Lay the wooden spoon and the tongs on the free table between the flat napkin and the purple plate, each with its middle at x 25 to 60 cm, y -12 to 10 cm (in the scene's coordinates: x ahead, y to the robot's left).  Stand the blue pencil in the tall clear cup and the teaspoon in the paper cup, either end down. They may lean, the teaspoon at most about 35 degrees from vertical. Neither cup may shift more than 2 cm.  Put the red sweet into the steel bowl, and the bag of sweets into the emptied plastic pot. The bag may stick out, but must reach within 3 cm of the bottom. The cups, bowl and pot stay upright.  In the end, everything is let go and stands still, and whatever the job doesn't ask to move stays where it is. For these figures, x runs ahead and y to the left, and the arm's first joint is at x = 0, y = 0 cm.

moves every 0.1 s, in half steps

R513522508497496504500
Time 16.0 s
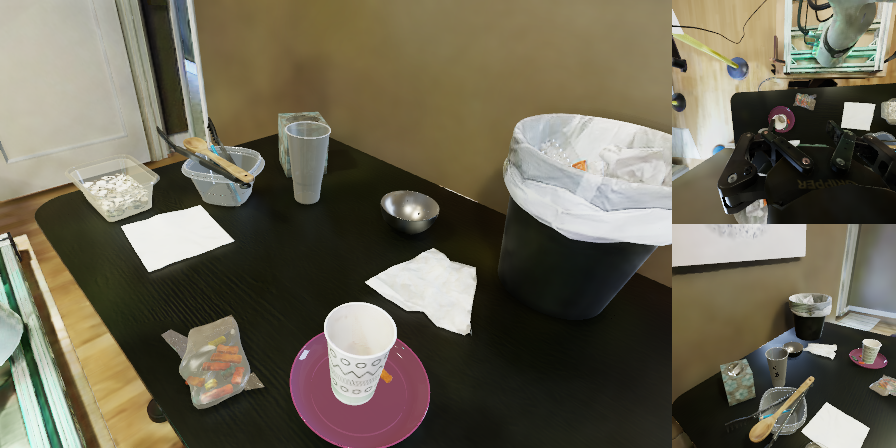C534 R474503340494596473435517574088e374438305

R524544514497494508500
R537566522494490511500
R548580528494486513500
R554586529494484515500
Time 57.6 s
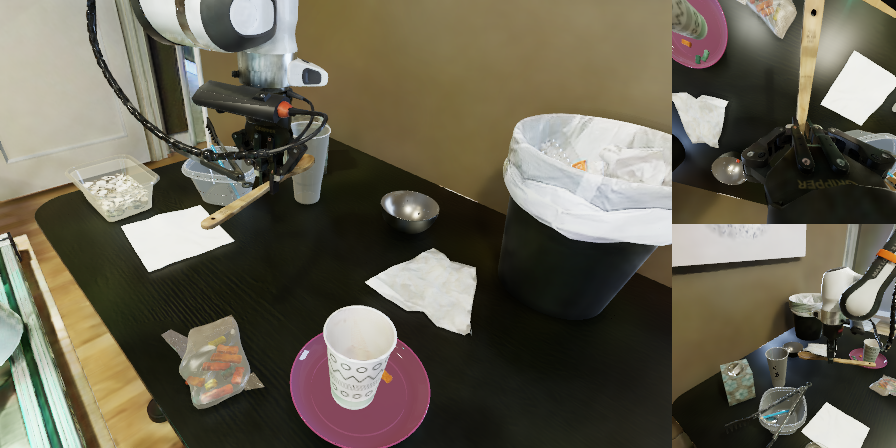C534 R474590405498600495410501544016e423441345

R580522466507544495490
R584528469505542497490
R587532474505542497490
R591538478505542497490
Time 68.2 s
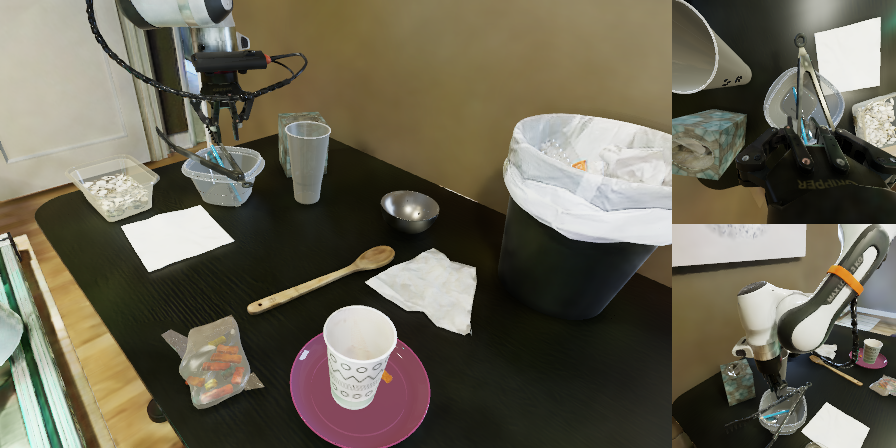C534 R443593464506599489410500457034e426460374

R499496496
R499496496
R499496496
R501496496
R499520496500498500500
R496546497500494500500
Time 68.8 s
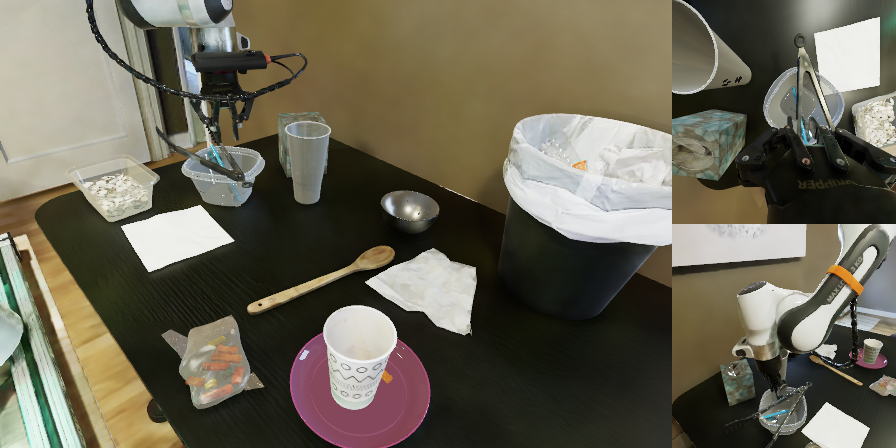C534 R443593464506599489410500457034e426460374

R496566501
R495582507
R498576512
R503564517
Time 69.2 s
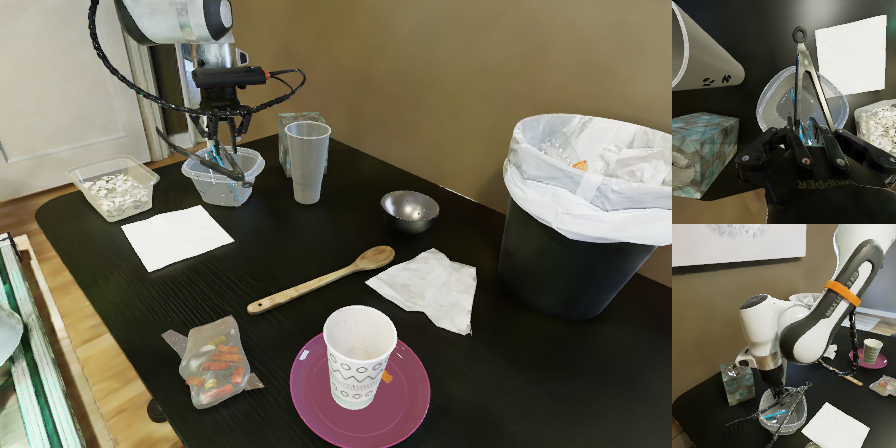C534 R442600462505599487411499455034e426463377

R507546521
R508532524
R506526523
R507522521
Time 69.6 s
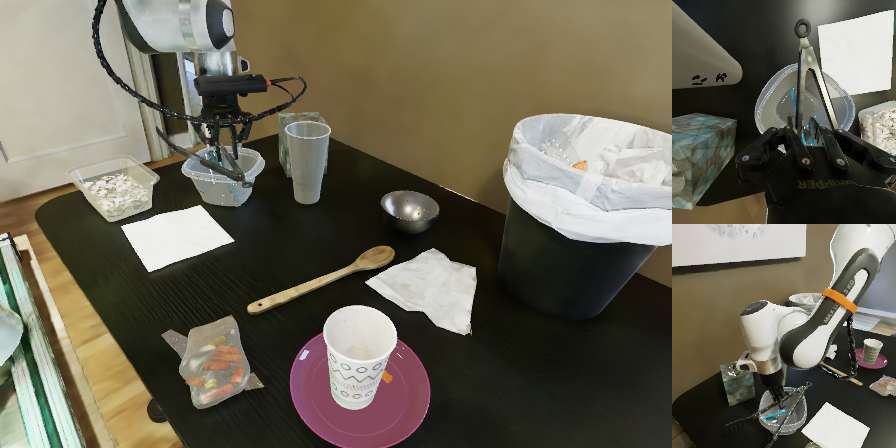C534 R442604462504599487411498455034e427465378

R505522521505498497466
R505520519505498497466
R505520519505498497469
R505520519505498497480
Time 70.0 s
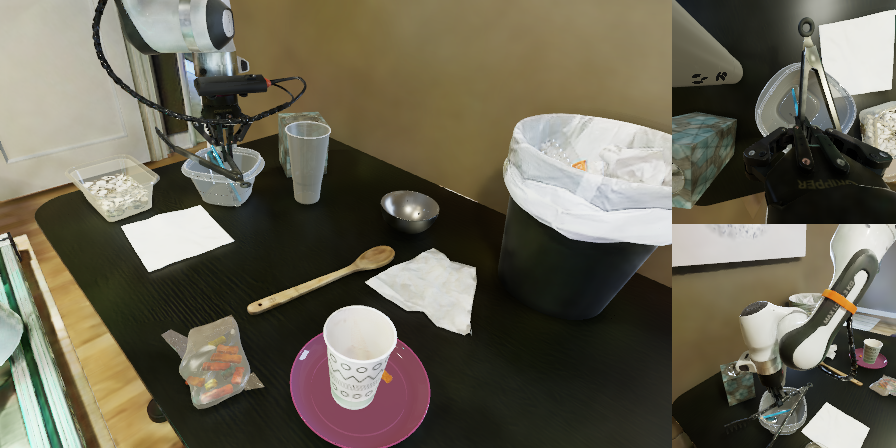C534 R442604462505599487411499454010e427465379

R505520519504500499490
R503520517504500499490
R502518514504502499490
R500518510
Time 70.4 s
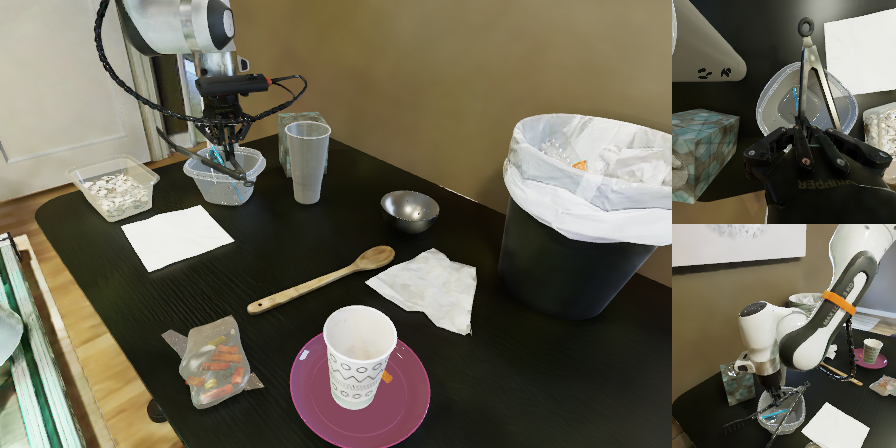C534 R443604464507599489412500453010e427466379

R499518506
R497518504
R497518504
R496496499
R493474495
R493436493
R493398493
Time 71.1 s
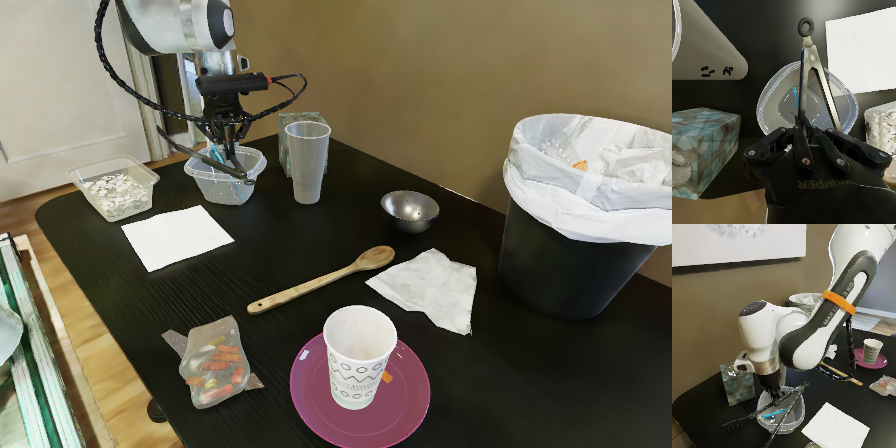C534 R443603465507599490412501453010e427465378

R493374491
R493364481
R490394474
R489428468493500505490
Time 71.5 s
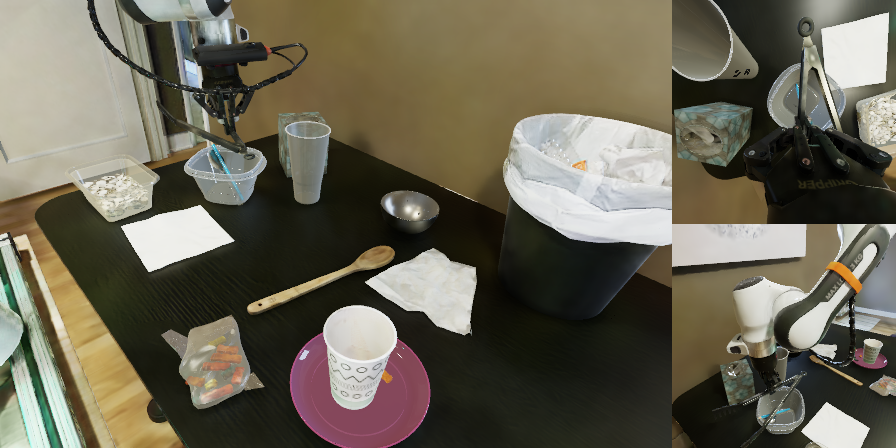C534 R444589468508599492411504455010e425459374

R487458466493498505490
R486476463493498507490
R487478466495498505490
R487478468495498505490
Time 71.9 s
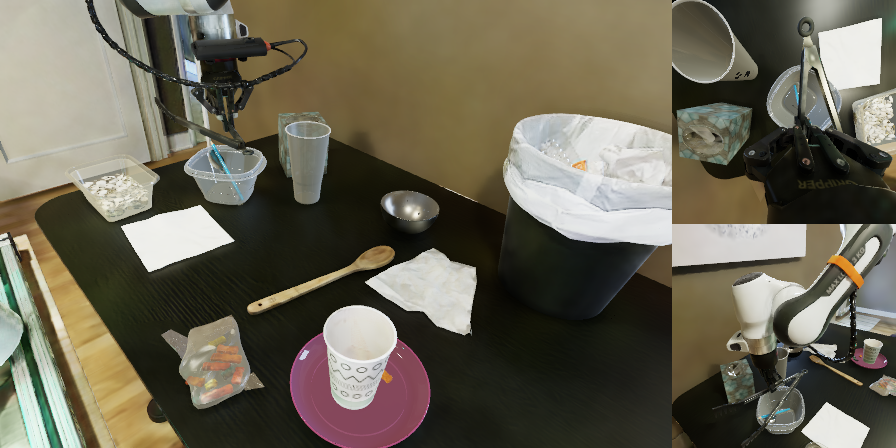C534 R443588467507599491411502455010e425458373

R488476472495498503490
R493478479
R496484487
R497492493
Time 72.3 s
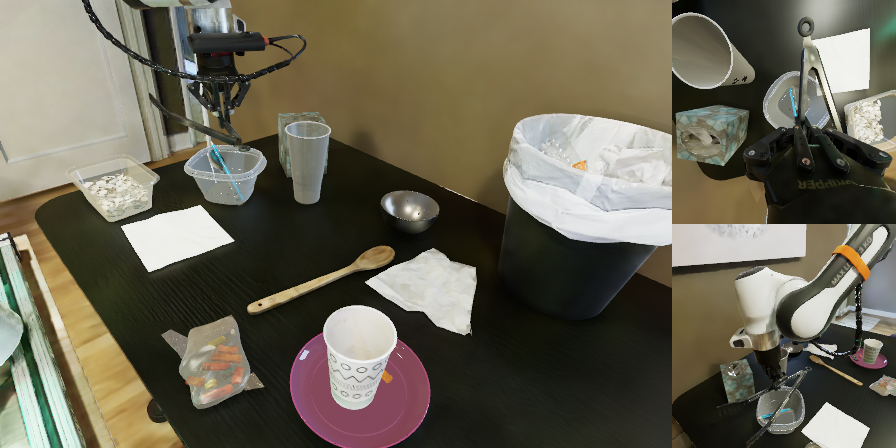C534 R442585464506599489411500454010e424456371

hold
R500506502
R501506504
R503506507
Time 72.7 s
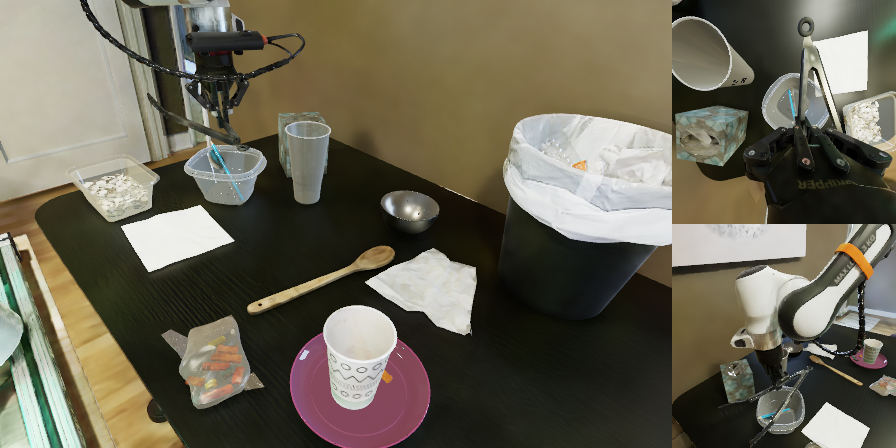C534 R442584463506599489411500454010e423455370

R503504507
R503504507
R503504507
R501504508
R501504508
R503506482502514500490
R505506458502526500490
R505506430502538500490
R507502408502544498490
R507494394503548496490
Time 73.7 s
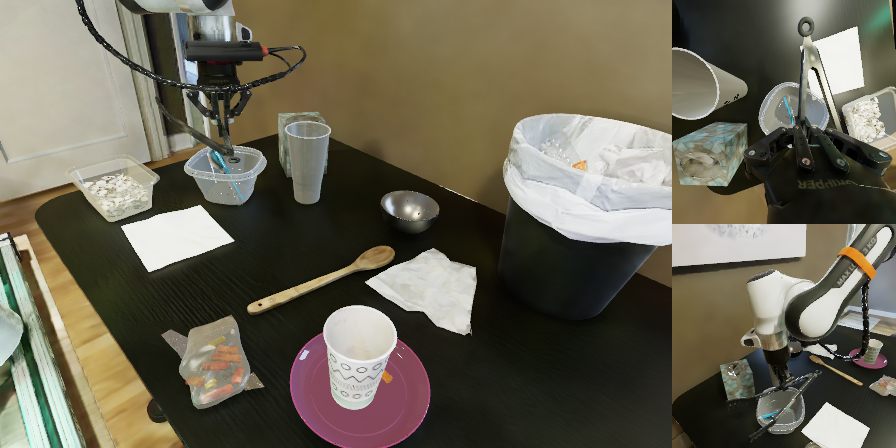C534 R443587456502599488405498468010e424453368

R504488387501550496490
R502484385501552494490
R500484385501552494490
R500484387503552494490
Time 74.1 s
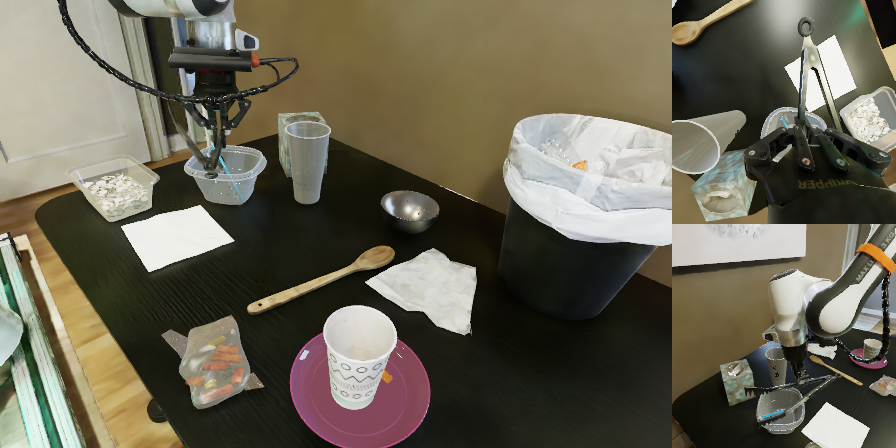C534 R444588442499599487400498492010e422448361

R500486387503552494490
R502486387503552494490
R502486387503552494490
R506488388503552494490
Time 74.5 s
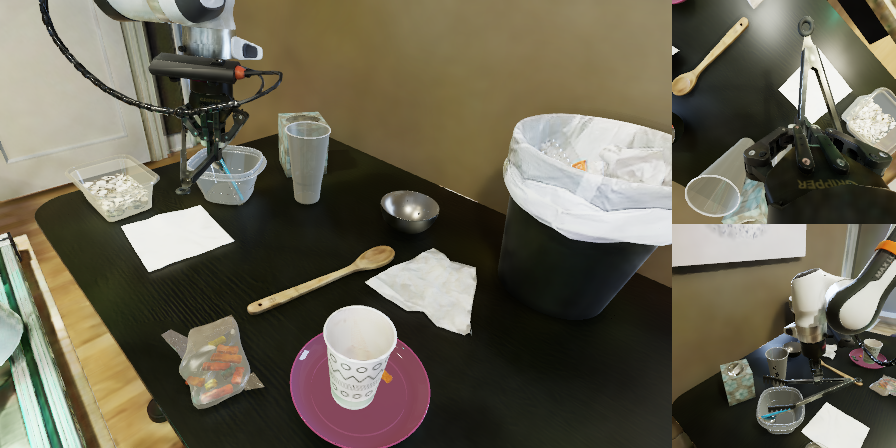C534 R445588427496599487401498516010e418443354

R510488388501552494490
R517492393501554494490
R525496397501556494490
R537500407503558494490
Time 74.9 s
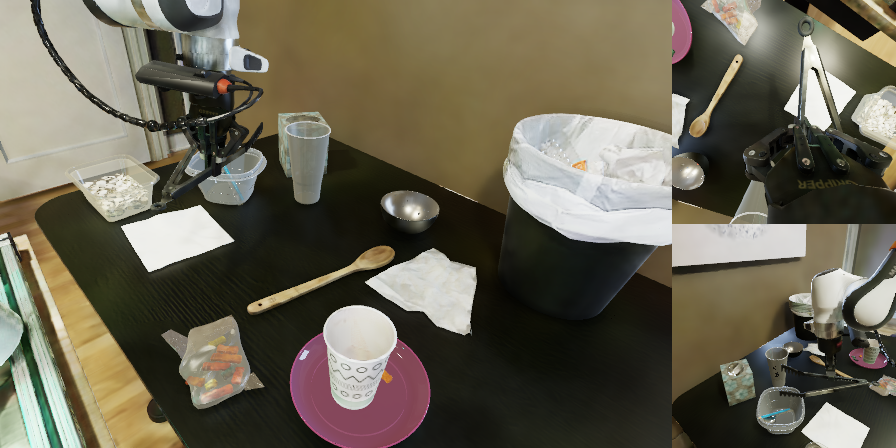C534 R448589413493599488408499540010e416440348

R545504412503558494490
R555510422501556494490
R562512431501556496490
R566518442501554496490
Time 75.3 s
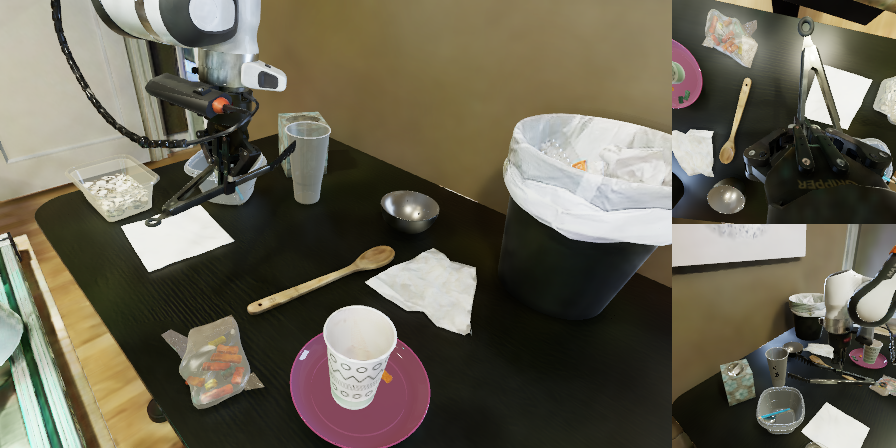C534 R457591402492599490422500563010e417439344

R568524452501552496490
R567538460500550498490
R564552466500546498490
R559568473500542500490
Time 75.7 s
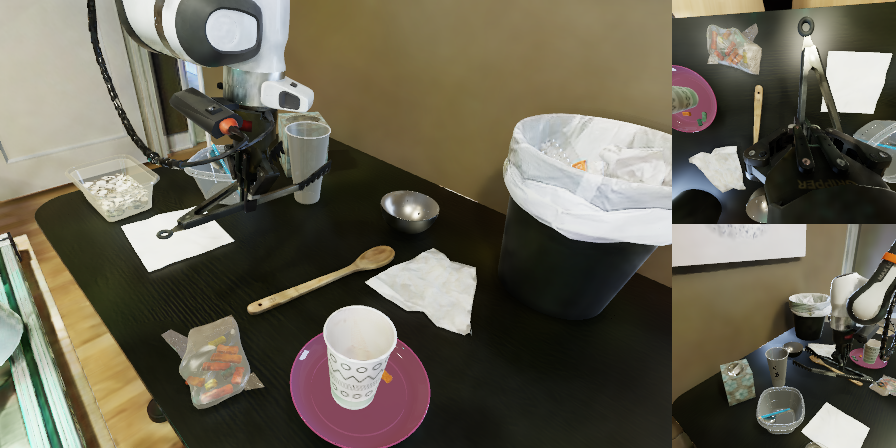C534 R467595395491599493438500579010e423441345

R554578480500536500490
R542590491500530500490
R533596497500522500490
R522574503498516500490
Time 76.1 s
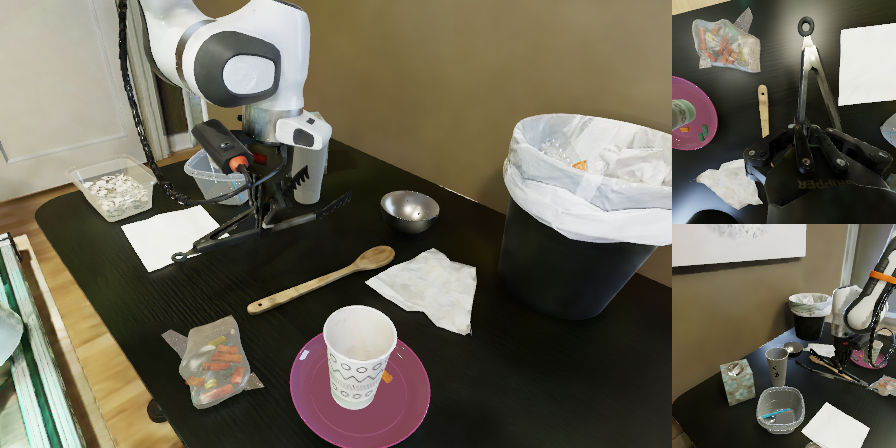C534 R473606391490599494449500586010e432446349

R515570506498510500490
R511562508498508500490
R511558510500506498490
R507546507
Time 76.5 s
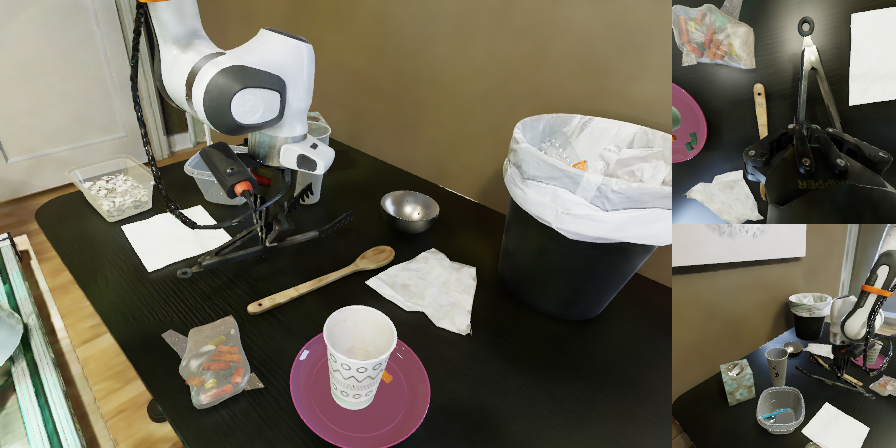C534 R474614392489599495450499587010e437451353

R507542507
R507536505
R507532505
R507530505
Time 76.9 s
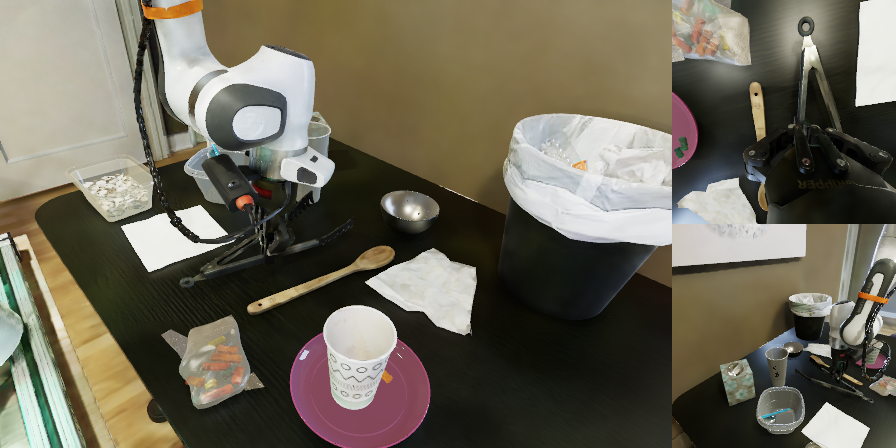C534 R474620392489599495451499587010e441455356

R505524505
R505522505
R505522505
R506518503
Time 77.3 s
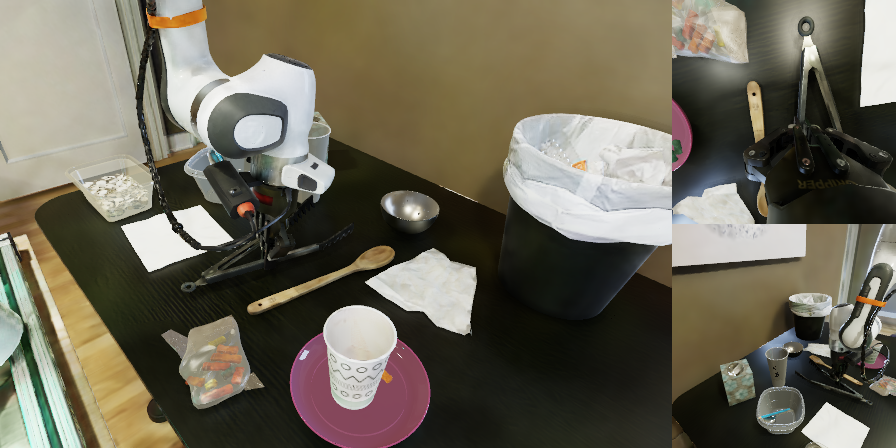C534 R474622392489599495451499587010e443457357

R504516503
R504514503
R504512503
R503510505
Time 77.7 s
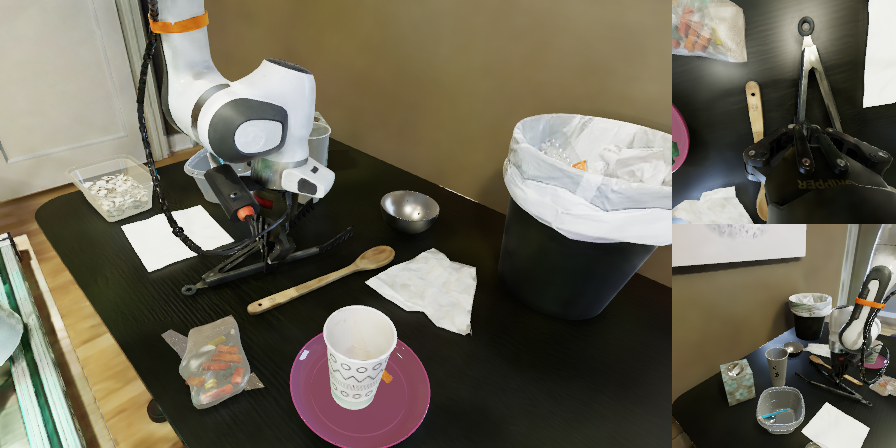C534 R474624392489599495451499587010e443458358

R503508505496502497526
R503506505496502497526
R504506503496502497525
R502506502498504498515
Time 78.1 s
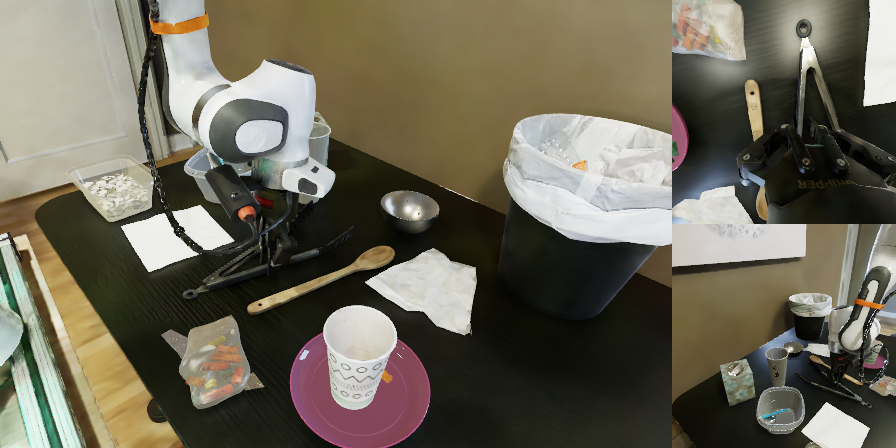C534 R474624392489599495452499587033e443459358

R502506500498502500506
R502504498
R502504498
hold
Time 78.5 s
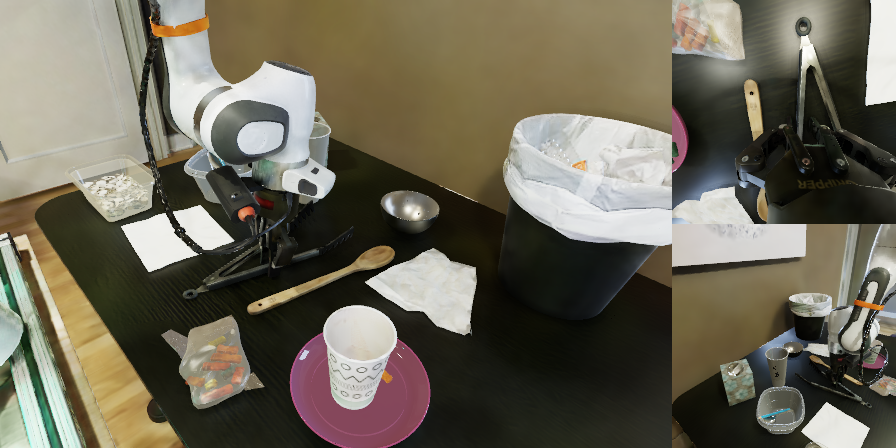C534 R475625392490599494452500588036e444459359

hold
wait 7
R498468500
R498438500
R496396501
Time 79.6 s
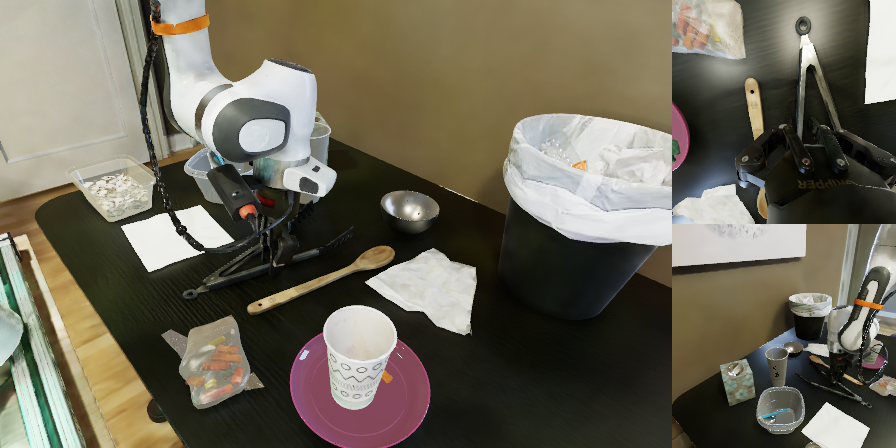C534 R475623393490599494452500588036e442457358

R492362501500498500500
R478342511500490500500
R465338519502482500500
R450360533502472500488
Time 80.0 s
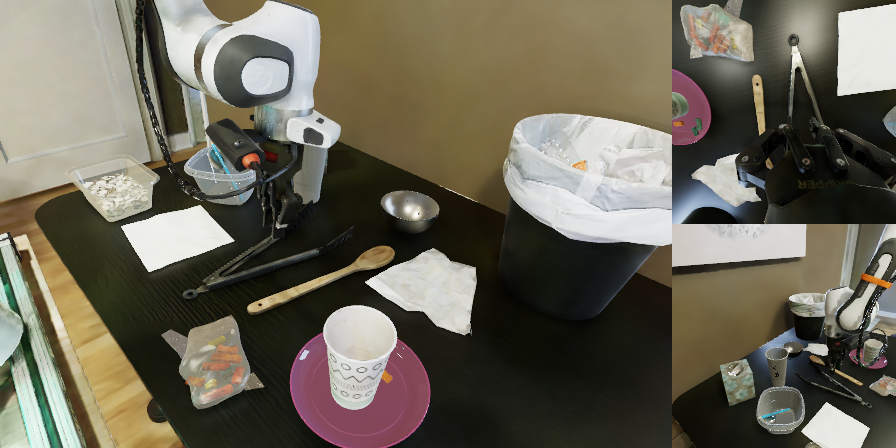C534 R476604398491599494448500586035e432448351

R443384541502462500488
R439418551502454500491
R440444557502450500500
R441466563504446501500
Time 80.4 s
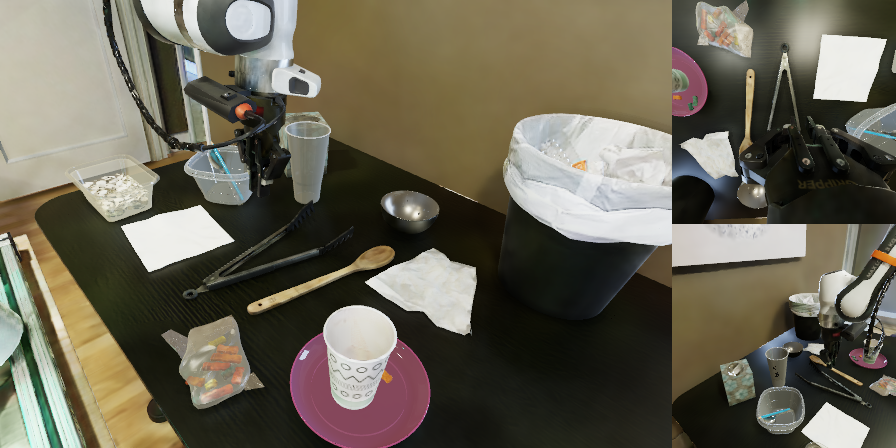C534 R468592407493600494432500574024e423442347

R444478568504446501500
R450484573502444500500
R453486578502444500500
R454490582502444502500
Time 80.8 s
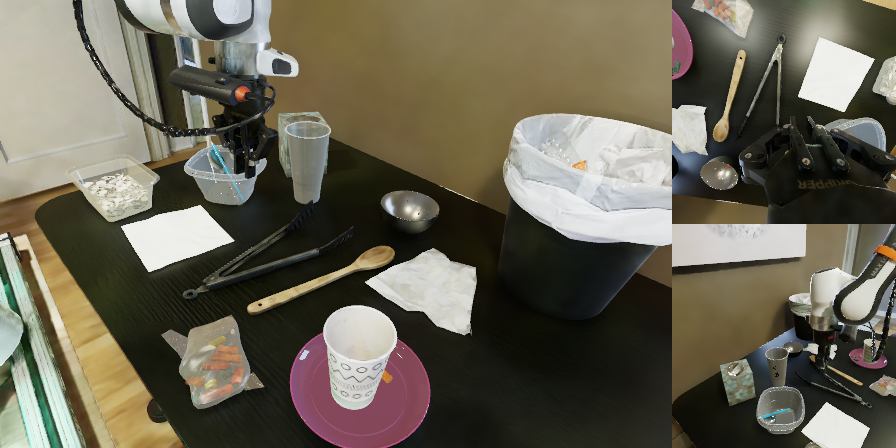C534 R460589419496600494416500554024e421442350

R456496586502444502500
R458500586502444502500
R457502588502444502500
R457502588501444504500
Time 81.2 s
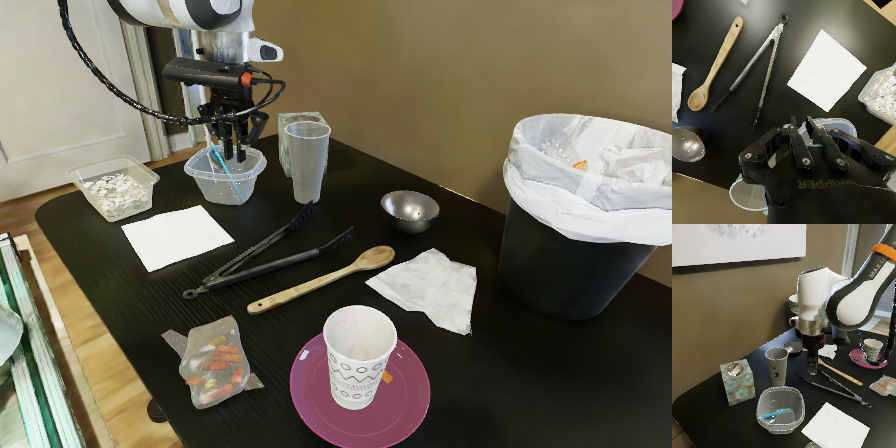C534 R454588431498600495405500531024e421444354

R455502590501444504500
R457502590500444502500
R457502590500444502500
R455502592500444502500
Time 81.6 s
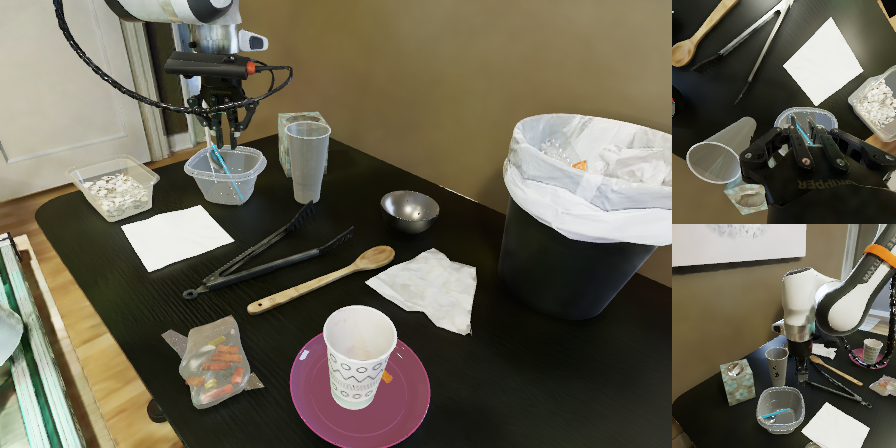C534 R447587444500600496400500505024e422447359

R455502592502444502500
R455502592502444502500
R455502592502444502500
R455504594502442502500
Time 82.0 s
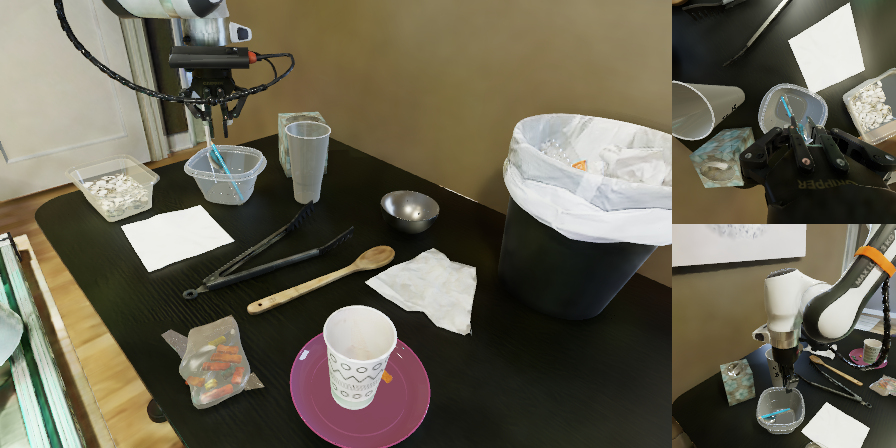C534 R440587456502600498402501479024e422450365

R457506592502444502500
R469508570499458504500
R474514563499462504500
R479516557499464504500
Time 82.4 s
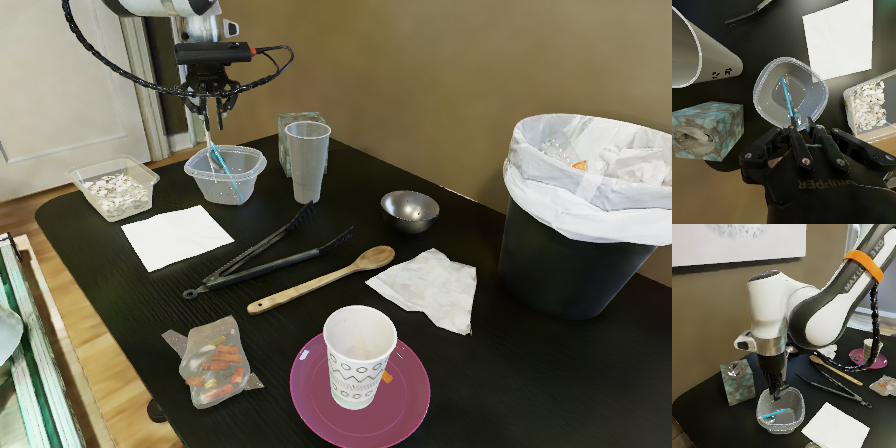C534 R436587466502600499408501460024e423455370

R479516555500464502500
R480514547499470504500
R481514542499474504500
R484512536499476504500
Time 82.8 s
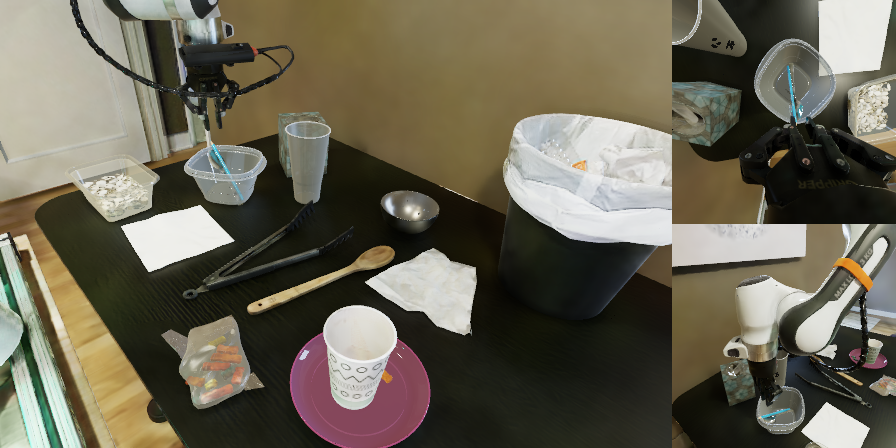C534 R434589472502600500414501449024e425458373

R487512530500478502500
R487510528498480502500
R486510526498482502500
R486510526499482504500
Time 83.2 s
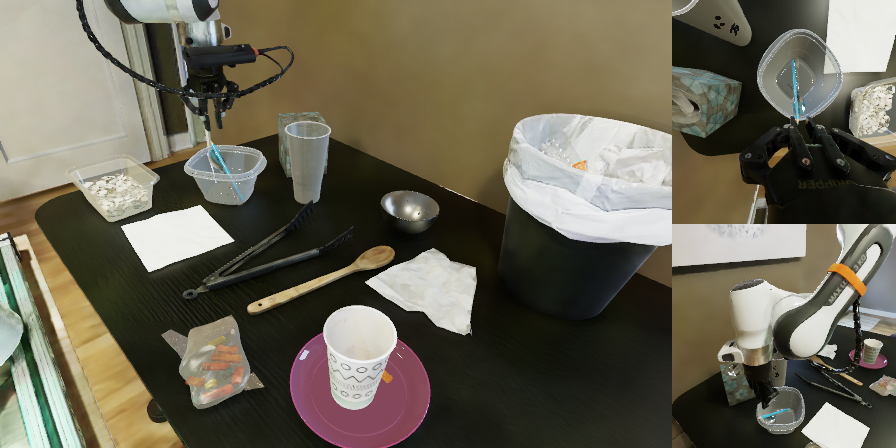C534 R433591475502600500418502443024e425461376

R486510526499482504500
R489508520499486504500
R490504515499488504500
R490502511498492502500
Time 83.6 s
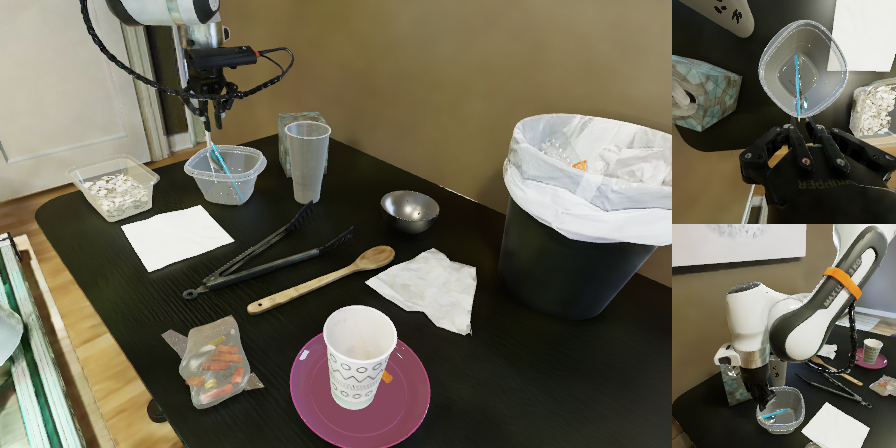C534 R432592478501600501420501440024e426463377

R491500507498492502500
R493498507498492502500
R493498505500494502500
R493500505
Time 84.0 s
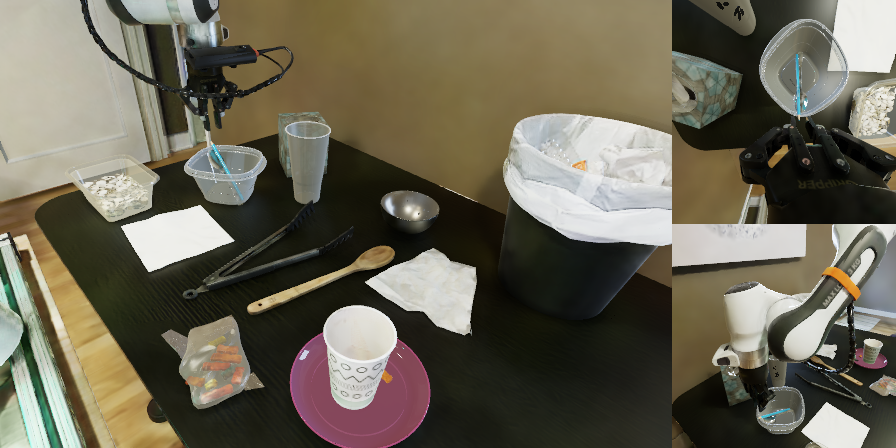C534 R432592478501600500421501439024e426463377

R495500503
R496502501
hold
hold
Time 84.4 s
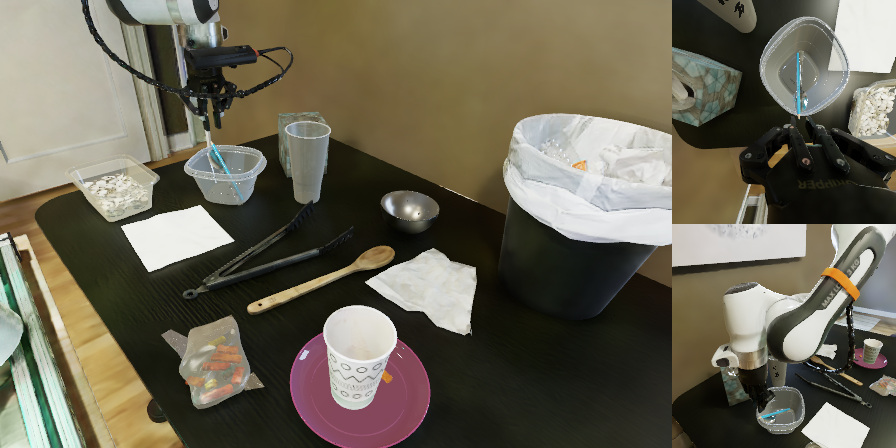C534 R431592478501600500422501438024e426463378

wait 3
R498516502
R497532504500498502500
R497540506
R499542508
R502540511
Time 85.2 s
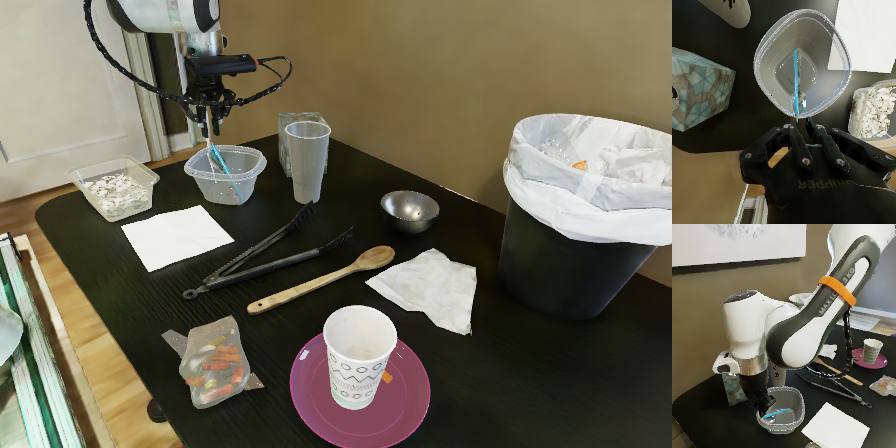C534 R430597478499600498422498437024e427466379

R506534511
R508528511
R510520512505498497500
R509518508505498495500
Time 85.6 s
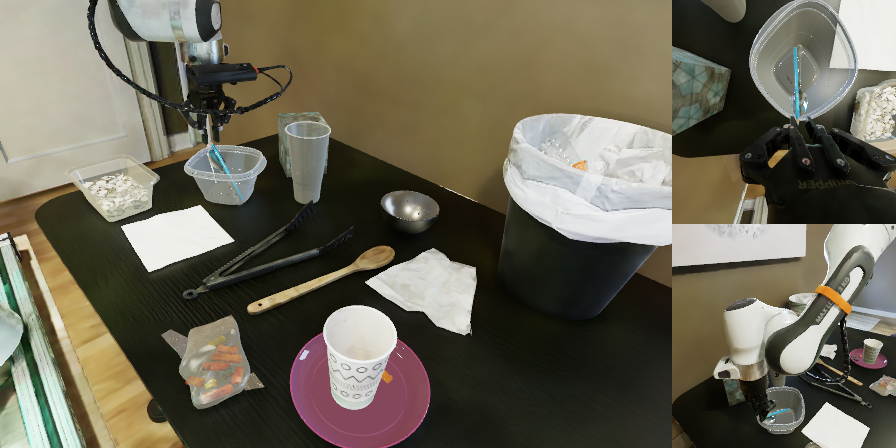C534 R429600478498600498422497438024e427468381

R510518504505498495500
R508520501505498495500
R508516501505498495500
R508512501505498495500
